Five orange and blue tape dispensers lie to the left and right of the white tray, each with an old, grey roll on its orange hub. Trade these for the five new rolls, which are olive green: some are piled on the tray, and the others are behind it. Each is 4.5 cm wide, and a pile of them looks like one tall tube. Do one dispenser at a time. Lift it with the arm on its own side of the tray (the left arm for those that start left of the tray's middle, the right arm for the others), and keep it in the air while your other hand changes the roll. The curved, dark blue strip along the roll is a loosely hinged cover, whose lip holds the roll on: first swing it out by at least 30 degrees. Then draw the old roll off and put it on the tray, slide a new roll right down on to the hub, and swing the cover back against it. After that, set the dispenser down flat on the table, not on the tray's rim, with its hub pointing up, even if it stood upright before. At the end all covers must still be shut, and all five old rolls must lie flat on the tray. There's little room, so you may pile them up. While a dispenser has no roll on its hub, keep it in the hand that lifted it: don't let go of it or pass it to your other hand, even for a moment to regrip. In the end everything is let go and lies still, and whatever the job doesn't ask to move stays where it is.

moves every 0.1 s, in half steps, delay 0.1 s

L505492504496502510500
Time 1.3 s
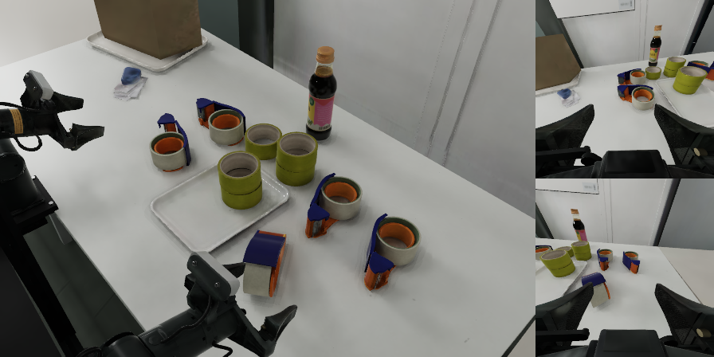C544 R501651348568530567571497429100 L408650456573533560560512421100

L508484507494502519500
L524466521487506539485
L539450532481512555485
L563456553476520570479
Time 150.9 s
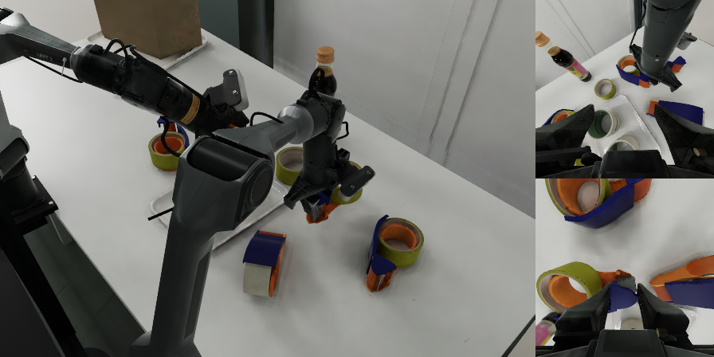C544 R526668407506600507430509429040 L494637416565571527517521404099

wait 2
R503510497
R503518497499500502490
R504530495496500505490
R504540493493500505490
R502540491493502505490
R502530494496500505490
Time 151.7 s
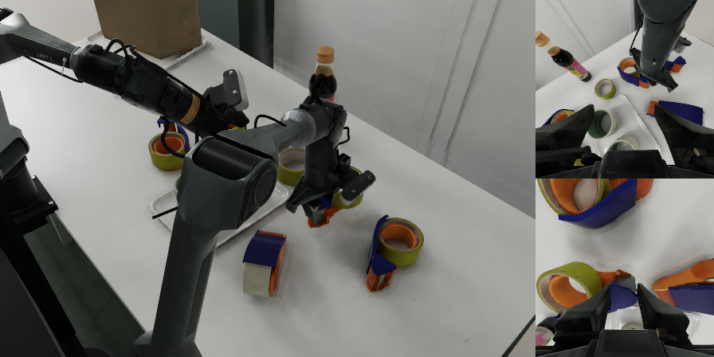C544 R527672407505600505430507429040 L494637416565571527517521404099

R502524494
R501522493
R498522493
R497524492496500505490
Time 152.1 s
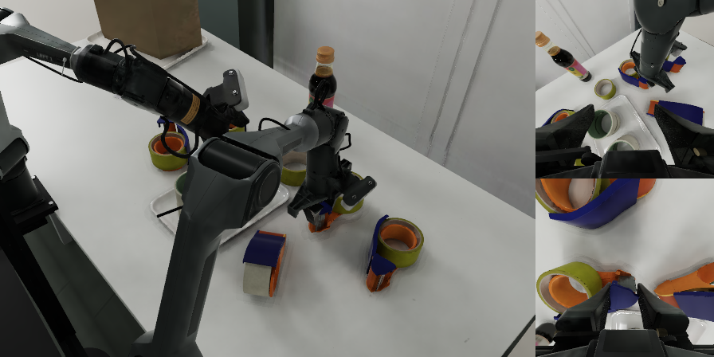C544 R527675407505600505430507429040 L494637416565571527517521404099

R497520492496500505490
R495520490
R497516492
R495512493
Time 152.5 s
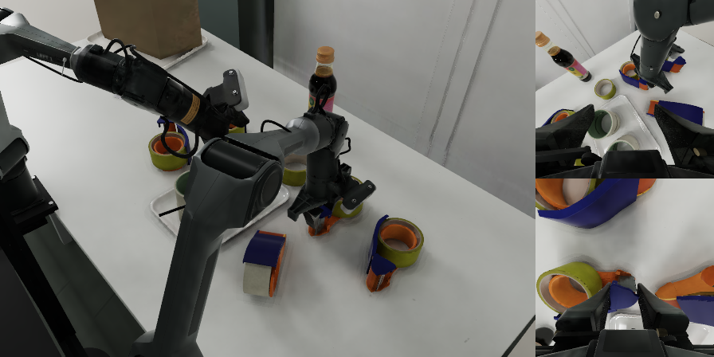C544 R527677407504600504430506429040 L494637416565571527517521404099

R497510492
R495508490497500503519
R495508490497500503519
R495508490497500503517
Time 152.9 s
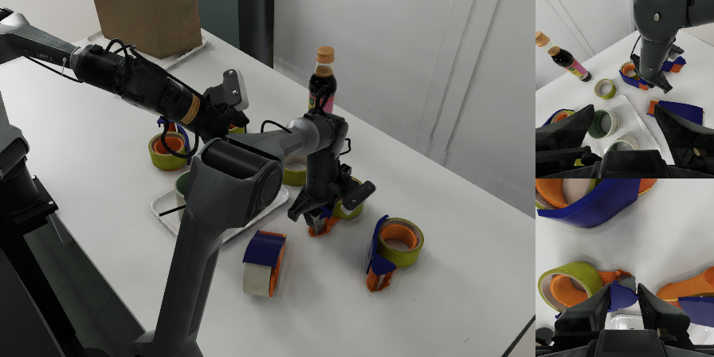C544 R528678408505600504430506429041 L494637416565571527517521404099

R494508489
R494508492
R494504495
R497502497
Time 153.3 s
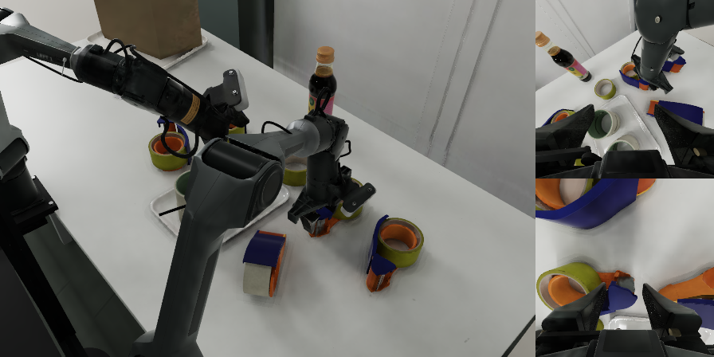C544 R528679407504600504430506429058 L494637416565571527517521404099

R497502497
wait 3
R498488499 L486502509500506506500
R498478499 L474506517499512513500
R497446497506498500500 L443506532500534521500
R497416497511496496500 L416510541499550528500
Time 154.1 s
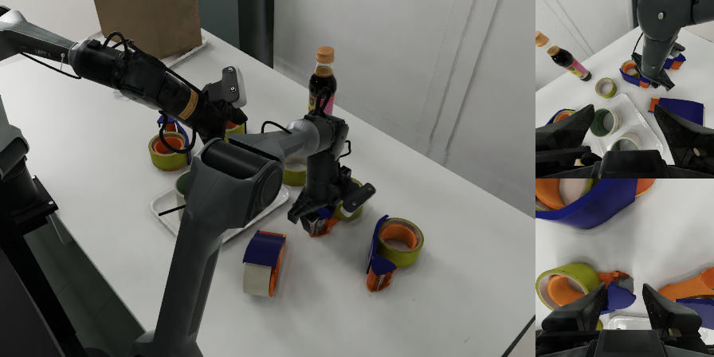C544 R527678406504600503430505429058 L492636417564573525514521403099

R490408499514476491500 L403498535497568521500
R483416498513456488500 L402486520492578512500
R467454495502422489511 L427478505493568499500
R454490492491396489511 L449478495494552492500
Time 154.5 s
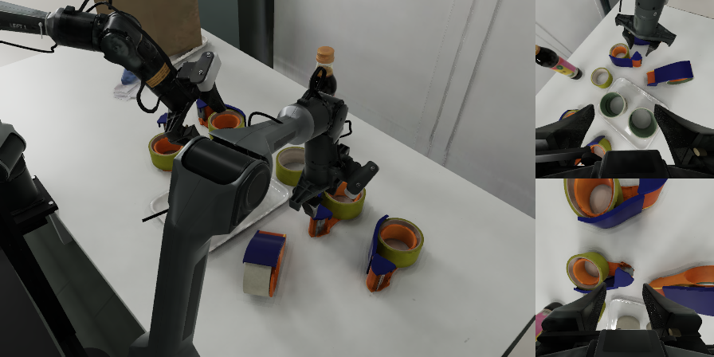C544 R526664406508599512442514420061 L476635425558581500476518405099

R447512491484378488513 L473492492495528496500
R444520491482370487509 L485502490497514500500
R445518489484368488510 L493508496
R450518488484368488506 L494510498
